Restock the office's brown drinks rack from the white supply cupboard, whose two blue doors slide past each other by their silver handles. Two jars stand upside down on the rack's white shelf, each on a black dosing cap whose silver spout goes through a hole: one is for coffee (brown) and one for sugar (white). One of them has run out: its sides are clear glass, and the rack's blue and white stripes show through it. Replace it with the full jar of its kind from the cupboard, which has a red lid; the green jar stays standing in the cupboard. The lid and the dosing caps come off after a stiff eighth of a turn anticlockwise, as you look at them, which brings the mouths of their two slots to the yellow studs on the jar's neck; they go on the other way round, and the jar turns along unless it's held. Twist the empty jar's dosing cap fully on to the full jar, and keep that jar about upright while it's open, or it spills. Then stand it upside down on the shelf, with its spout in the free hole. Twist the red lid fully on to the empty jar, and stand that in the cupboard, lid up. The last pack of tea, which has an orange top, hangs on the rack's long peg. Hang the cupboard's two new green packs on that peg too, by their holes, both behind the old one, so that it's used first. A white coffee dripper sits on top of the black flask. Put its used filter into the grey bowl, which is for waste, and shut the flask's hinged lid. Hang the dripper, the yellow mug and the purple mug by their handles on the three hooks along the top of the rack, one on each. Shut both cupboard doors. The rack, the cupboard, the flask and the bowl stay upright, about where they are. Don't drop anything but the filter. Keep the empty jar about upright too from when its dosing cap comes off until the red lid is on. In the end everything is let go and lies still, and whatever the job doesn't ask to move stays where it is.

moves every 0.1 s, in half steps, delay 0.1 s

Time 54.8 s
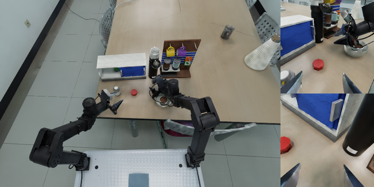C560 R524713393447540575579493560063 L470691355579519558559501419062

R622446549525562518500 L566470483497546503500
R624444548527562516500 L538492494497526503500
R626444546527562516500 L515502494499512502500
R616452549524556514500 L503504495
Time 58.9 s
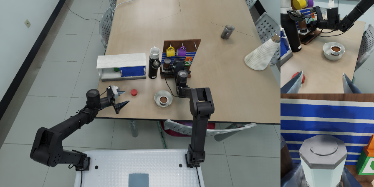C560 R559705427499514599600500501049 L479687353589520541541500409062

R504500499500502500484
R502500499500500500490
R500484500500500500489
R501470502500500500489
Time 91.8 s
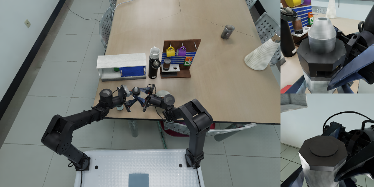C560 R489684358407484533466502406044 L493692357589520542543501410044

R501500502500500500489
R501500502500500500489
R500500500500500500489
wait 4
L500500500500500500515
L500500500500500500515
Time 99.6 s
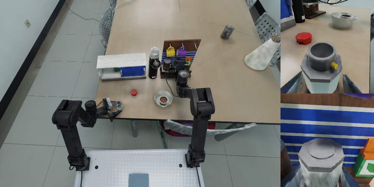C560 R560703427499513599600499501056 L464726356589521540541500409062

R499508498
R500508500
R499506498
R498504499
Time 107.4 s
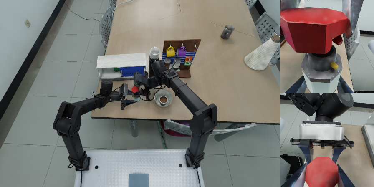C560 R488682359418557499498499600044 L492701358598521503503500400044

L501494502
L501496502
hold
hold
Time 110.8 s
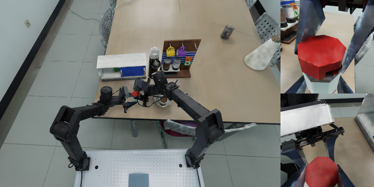C560 R489690358420556520524501597044 L492702357594522527528499404044

R497492511501528502490 L497490511501470498490
R498492509501522504490 L497488511504476499490
R498492507503512503490 L498488509504486499490
R497494505 L498490509506492498490
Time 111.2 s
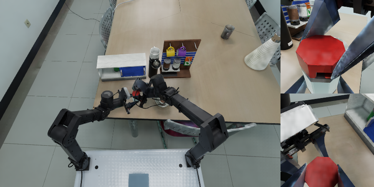C560 R489690359423556531538501592044 L492702358589523540541499409044

R497494503 L498492507505496497490
R497494503 L499492504503496497490
R499496502 L499490504
R499496502 L500492506
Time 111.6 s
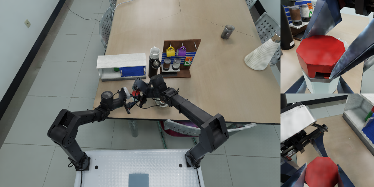C560 R489690359423556532538500592044 L492702358589522541542499409044

R499496502 L499492504
L499494504
L499494504
L499496504
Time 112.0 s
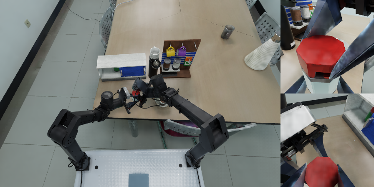C560 R488690360423555532538500592044 L492701358589522541542499409044

L501496502
R498500501498500501521 L501496502
R498500501498500501521
R500500500500500500515
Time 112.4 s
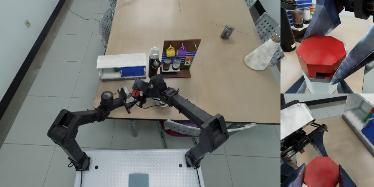C560 R488690359423556531539501592061 L493698359589518542543502410044

R501494502 L496520499493500506490
R499494502 L496520499493500506490
R499494502 L496516499
R500494500 L498508499
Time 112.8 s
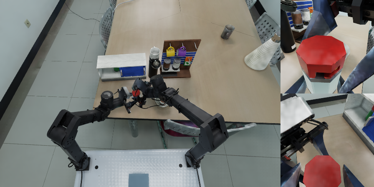C560 R488690360423556531539501592063 L492700359589520542543500410044

R517484494 L500506500
R536472487 L500504500
R544468478
R547472475
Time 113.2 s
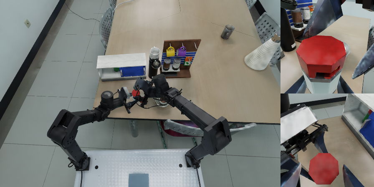C560 R493685358423554533539499592063 L492700359588521542543500410044

R528488480
R511500487496496499500
R500508492496496499500
R500508494
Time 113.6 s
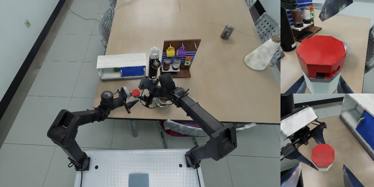C560 R497683357423555533539499592063 L492700359588521542543500410044

R499506496 L484502502
R499506496 L467504507
R499506498 L440510517500490500490
R499504498 L424512526500482500490
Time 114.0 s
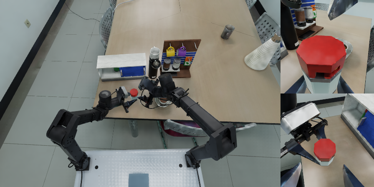C560 R497683356423555532538500592063 L486702361587522544545499411044

R522506513501508502500 L415512545501458498490
R542508528505518503500 L412510560503440497490
R578510552512532507500 L411510571503426497490
R599508571517542510500 L406510576503420497490
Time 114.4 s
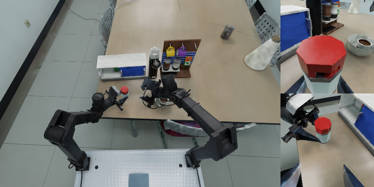C560 R504686359425554539546500589063 L470705371568522569571501430044

R610510583519548511500 L402514577501416496490
R610508583519548511500 L400514576501416496490
R612506583521548511500 L401512573503418495490
R612504581522546513500 L401510571503420495490
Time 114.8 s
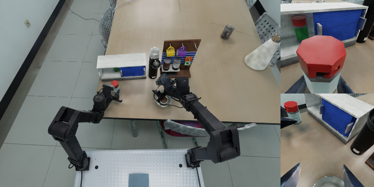C560 R526690374438544565570495571063 L453710385525523594596502474044

R614508582519548511500 L421506562503436495490
R614508580519548511500 L439506553503452497490
R616508580519548511500 L468506543501474498490
R618506579522548513500 L483506537499486498490
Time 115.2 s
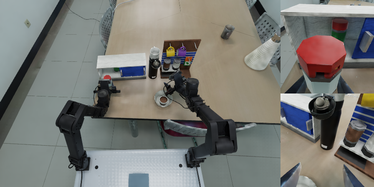C560 R546694388456534583587494548063 L442711396495521598600501504044

R619506577522548513500 L491502529
R620504574521548511500 L493502520
R620502572519546511500 L494502510
R620496572521546511500 L497500503
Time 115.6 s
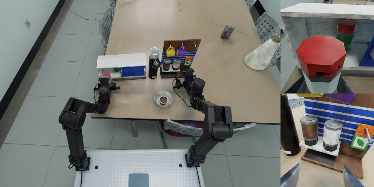C560 R568699402480523595598497521063 L441712401494521597600501506044

R590496561519536510500
R563496552514528507500
R530494544509516504500
R508496537507508502500
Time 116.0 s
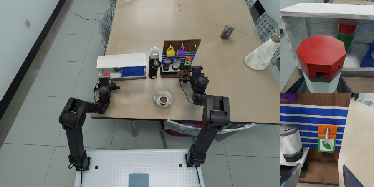C560 R581701412497516599600500503063 L441712401493521597600501507044

R497498528504504501500
R495496522
R502492514504504501500
R504492507
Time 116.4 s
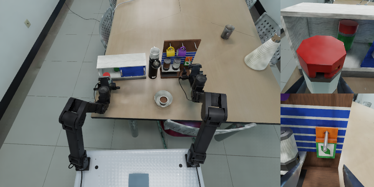C560 R580701416496515599600500504063 L441712401493521597600501507044

R505494503
R505492503
R505490503
R505490503
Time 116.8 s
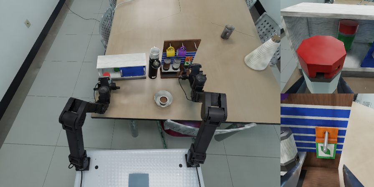C560 R580702416497515599600500503063 L441712401493521597600501507044

R502492501
R502494501
hold
hold
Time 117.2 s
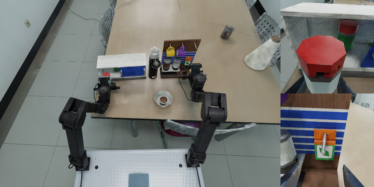C560 R580701416498514599600500502063 L441712401493521597600501507044

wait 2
R501502512500500500496 L499500513
R500504523 L499502527
R498512540 L496504549
R497518552 L495508561
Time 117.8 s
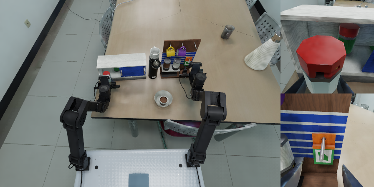C560 R581700421498512599600500502060 L440711406492520598600500508044

R498518554498502499500 L497510561
R498516550 L499510554498504501490
R497514536 L502508547
R498512525 L501508543
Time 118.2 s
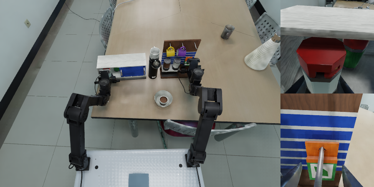C560 R580702430499512599600500501060 L439712417492519598600499508044

R499508513 L501506535
R499506504 L501506527
R498506501 L504512514
R498506501 L503516503
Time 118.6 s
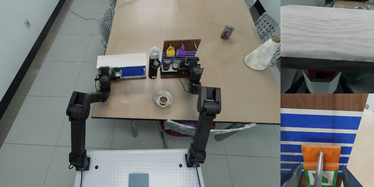C560 R580703432499513599600500501060 L439713422492520598600499508044

R498506501 L504514499
L504504501
hold
hold
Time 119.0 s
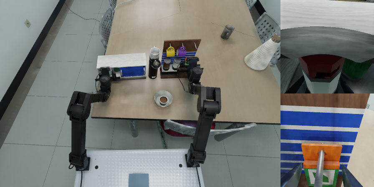C560 R580704432499514599600500501060 L439715422492521598600499508044

hold
hold
hold
hold
hold
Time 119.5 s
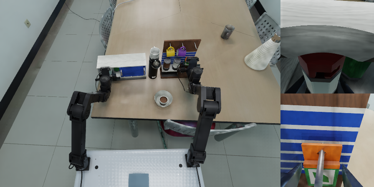C560 R580704432499514599600500501060 L439715422493521598600499507044

hold
R500500500500500500471 L500500500500500500514
R500498500500500500471 L500500500500500500513
R500500500500500500482 L500500500500500500509
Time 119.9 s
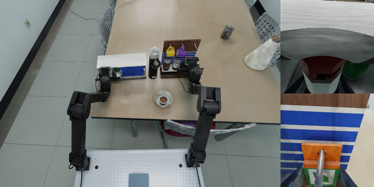C560 R580704432499514599600500501044 L440714422493520598600499507055

R502500499500500500488 L499506498
R500498500500500500488 L499506498
R500498500500498500488 L499506498
L499506498
L499506498
R499498496 L503502462
R500496492 L505498424
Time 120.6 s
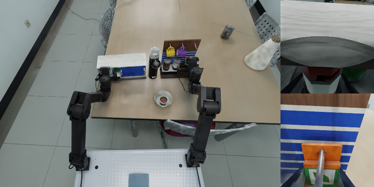C560 R580704432499514599600500501044 L439716420493522597600500507055

R501496471 L509484407
R500498452 L509470409508498498500
R501498446 L503478448506498498500
R502496446 L498484484
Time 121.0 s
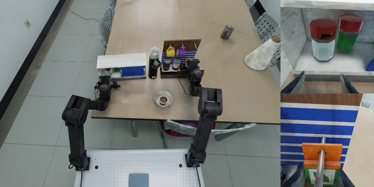C560 R580704425499514599600500501044 L441714404494522597600501506055

R501494446 L522482496
R500494451 L547480492
R508496444 L592470487505498497500
R516502436 L615466483505498497500
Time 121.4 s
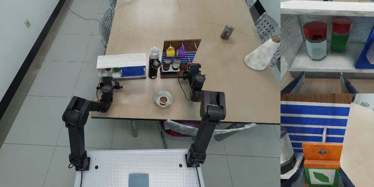C560 R580704415498515599600500502044 L450712403495521598600501505055

R561516455 L625464480505498497500
R600526480 L623472481
R626542490 L594482486502494499500
R622548491500498500490 L571490488
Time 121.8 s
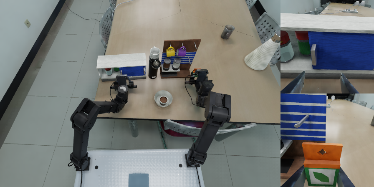C560 R598710409500515599600501500044 L475705399497517599600500503055

R594548494 L530496494
R569554497 L506500498
R532552498 L493502529
R506544500 L490500558
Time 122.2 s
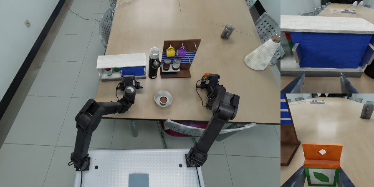C560 R614722407500516599600502500044 L479704400494516598600501506055

R494522502 L488500567
R496510501 L495502559
R496502501 L500502533
R496502499 L501504512
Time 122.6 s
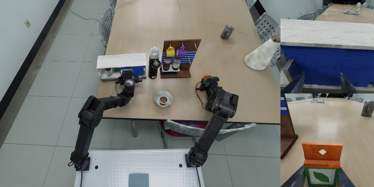C560 R614724408499514599600501501044 L477704411493517598600500507055

R496502499 L482502501
R496502499 L462502497
R496502499 L427498496
R496502499 L406484497
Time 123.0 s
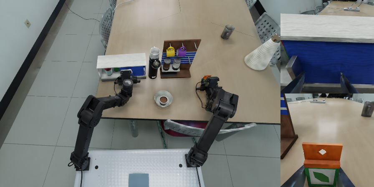C560 R614724408499514599600501501044 L472707410496519598600501504055

R496502499 L388482498506496498500
R496502499 L384484497506496498500
L385484497506496498500
L390484497506496498500
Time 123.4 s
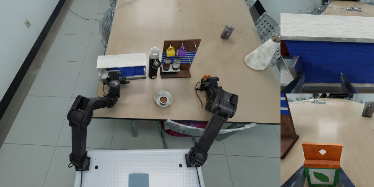C560 R613724408499514599600500501044 L452707408496520598600500504055

L406484497506496500500
L423484497506496500500
L448486499
L463486499
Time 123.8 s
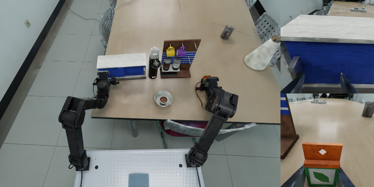C560 R613724408499514599600500501044 L438707408496519598600500504055

L478486502
L478486502504494499500
L496486499504492499500
L515486496504492499500
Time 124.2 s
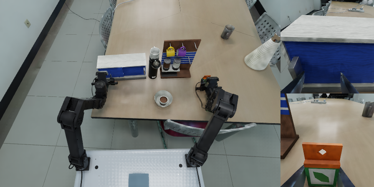C560 R613724408499514599600500501044 L439706408498519598600500502055

L512486497504492499500
L510488499
L503492472
L506494443
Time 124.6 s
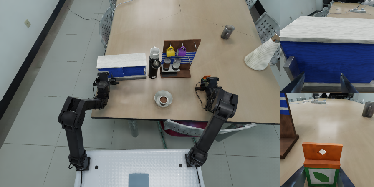C560 R613724408499514599600500501044 L440706405495519598600501505055

L507490455
L502486485505498497500
L496488499
L496492499
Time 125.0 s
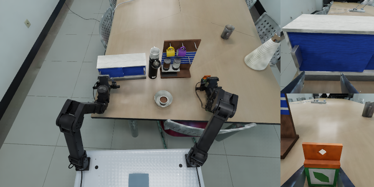C560 R613724408499514599600500501044 L442706400495518598600501505055

L496492501
L496490501
L498492501
L498494501
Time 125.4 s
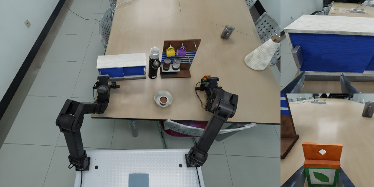C560 R613724408499514599600500501044 L441705400494517598600500506055

hold
hold
hold
R500500500499500498520 L527500499499500498471
R500500500499500498520 L552500501500498494472
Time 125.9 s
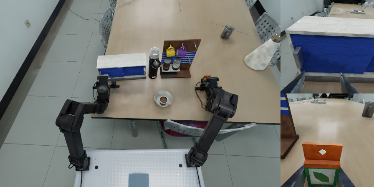C560 R613725408499514599600500501047 L442704400494516598600499507044

R500500500500500500515 L595502500499498490483
R502496501 L620512500496498486500
R504490483 L632514499496498485500
R504482466 L629512498496496485500
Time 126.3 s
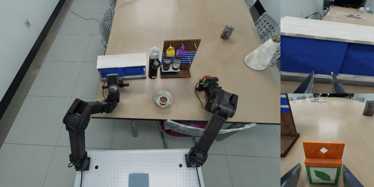C560 R612726407498516599600501502062 L464702400495515599599490506027

R483464451 L626512499496494485500
R471448445 L626512499496494485500
R431440464503498497500 L628514498495496487500
R397440485 L626514499495496487500
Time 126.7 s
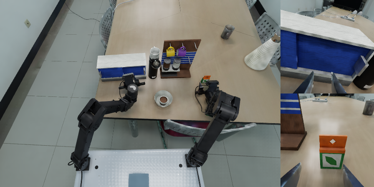C560 R607720397498516599600501502062 L489702401495515599597479508027

R377442497499496498500 L601516499496496491500
R383448495 L576516497496496493500
R389450494496502501500 L535516499496496499500
R388452492496502501500 L510514499
